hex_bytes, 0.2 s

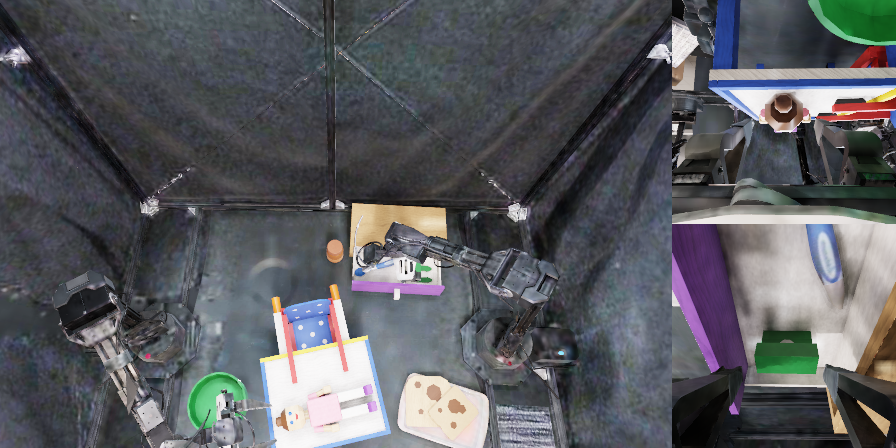R 228 1172 430, 37 93 -4, 6 2 100, 63. L -149 1060 22, 84 51 19, -21 -1 98, 64. Camera 1260, 0 90 43, 100 0 0

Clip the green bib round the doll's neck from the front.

8077F983380080080005A800800800800800800020
